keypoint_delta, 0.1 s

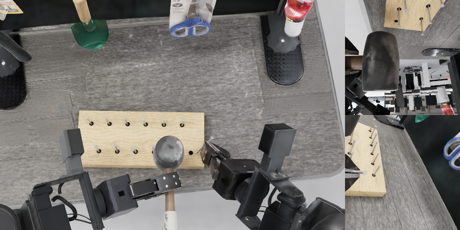R 67 1026 247, -50 58 64, 82 55 14, 2. L -6 967 177, 89 35 31, 35 -94 4, 21. Camera 1112, 0 96 30, 100 0 0

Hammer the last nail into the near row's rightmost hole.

R504509495487494491479484499 L500500500492520499507480501
